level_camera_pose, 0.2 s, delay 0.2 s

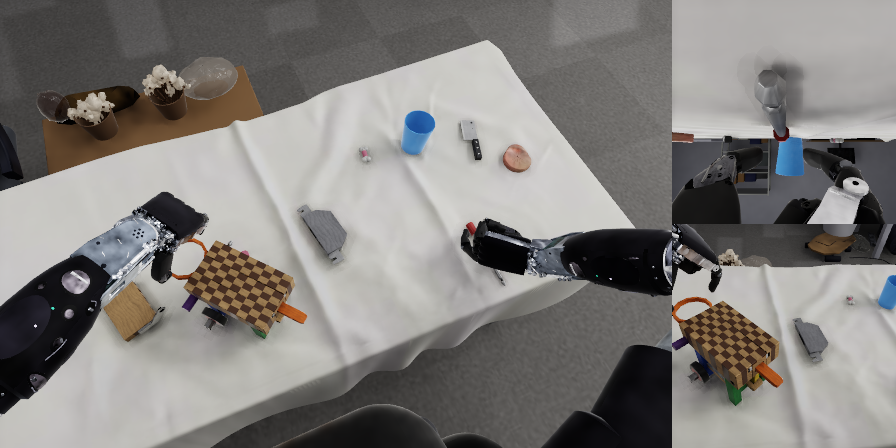R 277 743 363, -33 48 81, -93 0 -37, 34, tips 28 12 145, 16 69 142, 2 26 75, -14 30 76, -32 34 79. L -233 620 265, -16 98 7, 45 1 89, 72, tips -16 0 142, -7 94 137, 6 33 70, 22 35 69, 39 39 70. Camera 764, 1 89 45, 100 -1 0
R569686341467548581407500463034t500500500i500500500m500500500r500500500l500500500 L442655316484598507545501589072t500500500i500500500m500500500r500500500l500500500

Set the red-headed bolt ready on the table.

R569689342467548581407500463031i500501500 L442655316484598507545501589079t500501500
